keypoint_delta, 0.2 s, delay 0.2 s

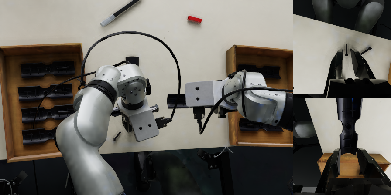R 316 755 102, 1 100 -1, -4 1 100, 32. L 150 835 40, 18 82 -54, -95 0 -32, 17. Camera 847, 21 97 13, 98 -21 0

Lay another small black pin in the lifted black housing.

R500500500500500511500500489 L501506498517501504484500493
